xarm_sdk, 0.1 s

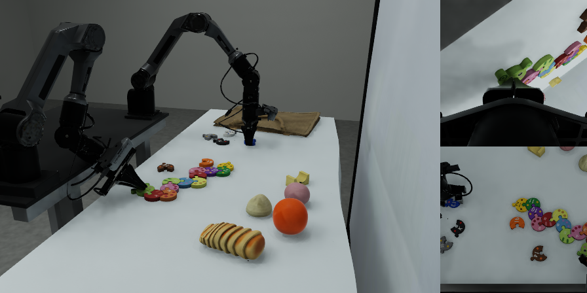R 186 -120 23, 76 22 -61, 21 80 56, 0. L 381 347 16, 0 0 -100, -12 99 0, 59. Camera 627 -930 459, -25 91 -34, 96 27 0
right.set_servo_cartesian([185.5, -120.1, 23.1, 137.8, 34.0, 138.1])
right.set_gripper_position(0)
left.set_servo_cartesian([381.0, 346.7, 15.9, -180.0, 0.0, -172.9])
left.set_gripper_position(501)

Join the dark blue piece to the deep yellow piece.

right.set_servo_cartesian([182.7, -120.9, 19.4, 140.0, 33.5, 139.1])
left.set_servo_cartesian([379.2, 346.4, 16.8, -180.0, -0.4, -173.4])
left.set_gripper_position(154)
